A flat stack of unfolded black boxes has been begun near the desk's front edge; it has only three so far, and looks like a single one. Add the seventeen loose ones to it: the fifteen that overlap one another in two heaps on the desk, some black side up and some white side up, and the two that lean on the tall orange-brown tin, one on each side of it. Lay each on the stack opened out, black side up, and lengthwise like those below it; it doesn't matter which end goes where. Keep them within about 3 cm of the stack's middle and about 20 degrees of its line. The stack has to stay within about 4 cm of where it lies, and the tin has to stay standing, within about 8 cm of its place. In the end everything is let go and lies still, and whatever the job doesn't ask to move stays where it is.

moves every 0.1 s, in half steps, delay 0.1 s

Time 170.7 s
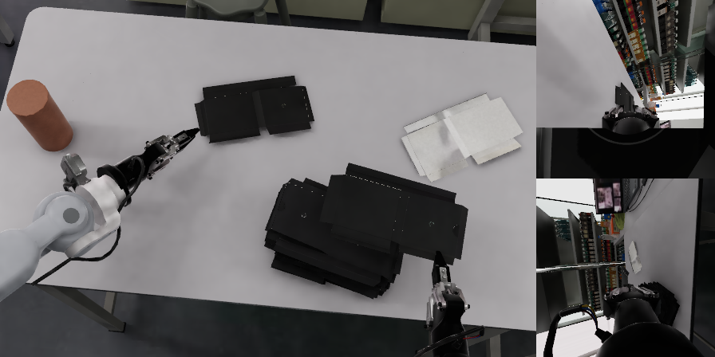C569 R565739312505527596493596473001e574721152 L466764376567535566541409507025e362710261

R483498480 L494510511498494502500e508514497
R483496482 L497516509e510518497
R485498484 L499520504500496502500
R488498486 L495518505
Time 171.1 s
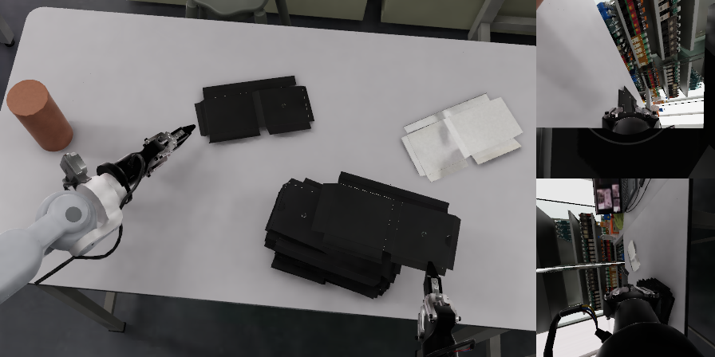C569 R562738308505527596492596473001e572718148 L464766379563536568542410509025e363712260

R490498487500502500500 L498516502498496502500
R490498487 L496516503
R488496488 L500518500498498502500
R490498489 L500516500
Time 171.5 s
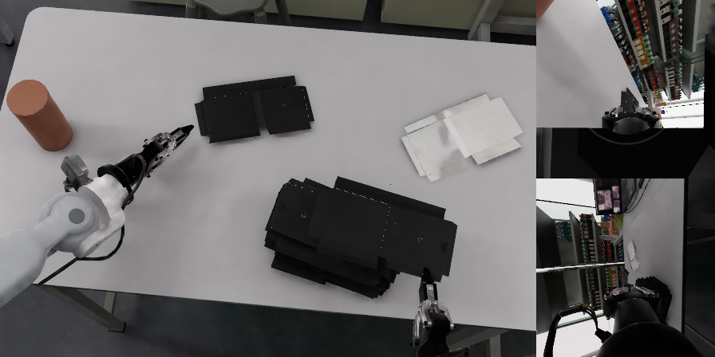C569 R560738305506527596492596473001e570717146 L463768380561537570543410510025e364713261

R495498495 L502512500
L500508500
Re491504497 L500506498
Re491504497 L502506498
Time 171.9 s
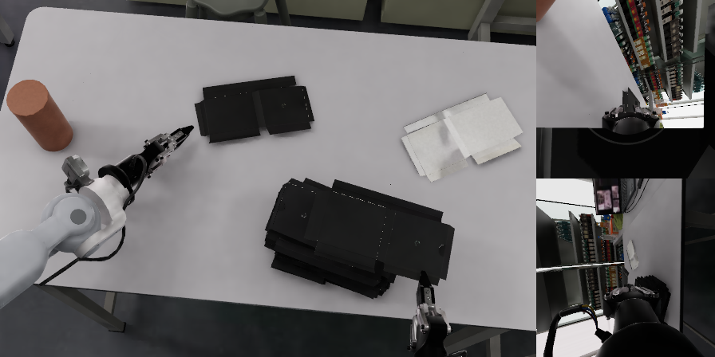C569 R559738304506527596492596473001e570716145 L463769380561538570543410510025e364713261

L502506498
L502504500
hold
hold
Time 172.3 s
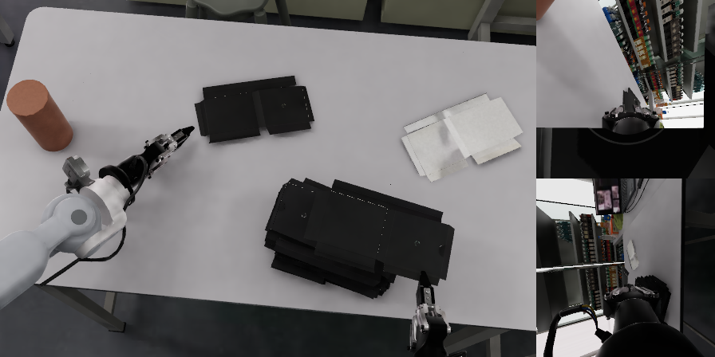C569 R559738304506527596492596473001e569717145 L463770380561538570543411511025e364714261

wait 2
R477504509 L504488499498496498500
R454506517 L510476499493492495500
R437516524 L542472498490486485500
R433522524 L564480498487480482500
R452522517 L562490493490486485500
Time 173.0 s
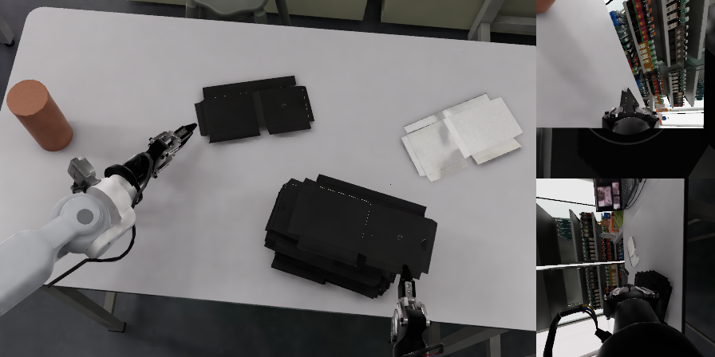C569 R551740307507527596493596474001e567723149 L466768380556539573538410520025e366715261

R471528508e473522508 L560492493492488487500
R482540505502500502500e469516499 L561494499490484485500
R484546504 L578494492487486484500
R490542501 L574494495489486483500e562554507
